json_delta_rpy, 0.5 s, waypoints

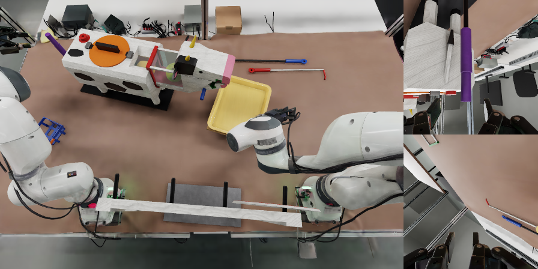R 309 -347 274, 53 -77 -35, 42 61 -67, 26. L 624 794 368, 38 -82 -42, 91 42 1, 59. Camera -85 10 1040, 35 2 -94, 0 -100 -2

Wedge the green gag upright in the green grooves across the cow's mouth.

{"right": {"position": {"x": -9.3, "y": -153.3, "z": -9.2}, "rotation": {"roll": 19.8, "pitch": -6.4, "yaw": -34.2}, "grip": 0.30}}
